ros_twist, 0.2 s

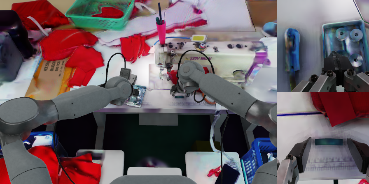R 653 -157 12, 26 -1 -97, -5 -100 0, 58. L 663 72 19, 49 -13 -86, -25 -97 0, 0. Camera 14 12 990, 56 3 -83, 2 -100 -2

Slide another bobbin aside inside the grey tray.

right_twist: {linear: {x: -0.001, y: -0.002, z: -0.003}, angular: {x: 0.00, y: 0.00, z: 0.00}}
right_gripper: {position: 0.058}
left_twist: {linear: {x: -0.003, y: -0.046, z: 0.003}, angular: {x: 0.00, y: 0.00, z: -0.01}}
left_gripper: {position: 0.000}
